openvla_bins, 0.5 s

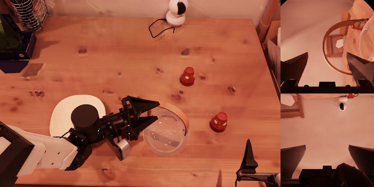R 303 124 623, 1 -80 60, -100 -3 -3, 88. L 36 48 699, 93 -29 22, -1 58 82, 71. Camera 769, -1 -58 -82

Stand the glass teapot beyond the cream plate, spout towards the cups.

128 128 128 128 128 128 255 145 123 129 130 128 130 97
